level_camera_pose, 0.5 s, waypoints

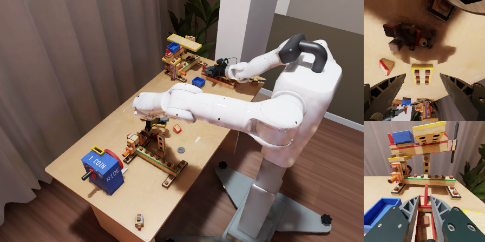R 143 976 1417, -79 29 54, 56 1 83, 22. L -125 981 969, 12 87 48, -97 0 24, 76. Camera 1036, 0 71 70, 100 0 0
R536744604421529554556501583022 L469745492512587548403500524076

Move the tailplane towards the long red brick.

R536744604421528554556501583023 L470755498512587548403500524076
